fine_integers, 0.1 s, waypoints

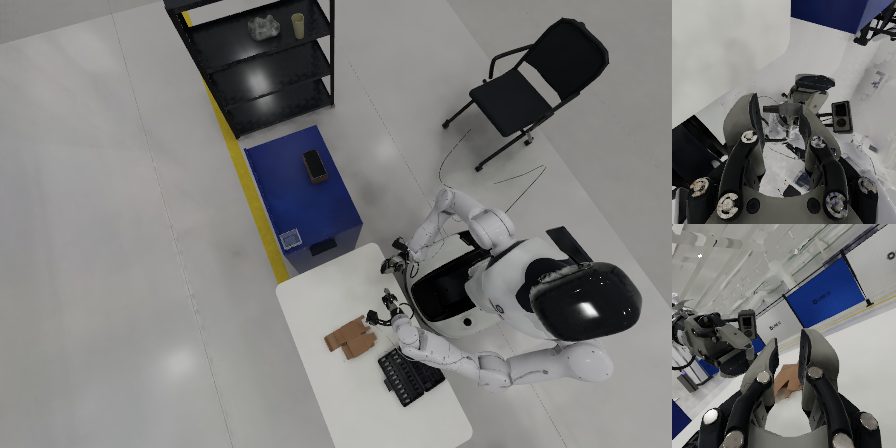R 346 -316 181, 91 8 42, 31 -78 -54, 19. L 388 -223 191, -19 -77 -61, -5 -61 79, 32. Camera 641 -246 1531, -15 -27 -95, -88 48 0
34559,-31562,18141,-13862,3876,-20986,1920,38848,-22311,19090,22296,-1564,-1824,3208

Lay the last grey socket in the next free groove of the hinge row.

34974,-34345,18979,-13717,4090,-21374,1911,40422,-17954,17431,23201,-4196,-1214,2110
